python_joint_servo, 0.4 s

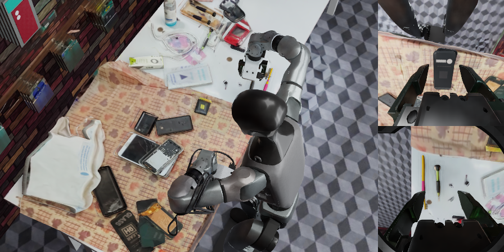R joints -64 -99 83 24 15 -37 59, 195 -356 89, -2 9 -100, 98 18 0, 65. L joints -92 61 -102 -44 10 12 -67, 134 80 51, -14 -1 -99, -15 99 1, 62. Camera -142 765 1684, 24 -45 -86, -88 -47 0
right.servo_j([-1.110, -1.725, 1.456, 0.415, 0.257, -0.643, 1.036])
right.gripper.move(0.065)
left.servo_j([-1.598, 1.060, -1.782, -0.762, 0.169, 0.205, -1.166])
left.gripper.move(0.062)

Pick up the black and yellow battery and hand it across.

right.servo_j([-1.225, -1.525, 1.409, 0.340, 0.251, -0.350, 1.128])
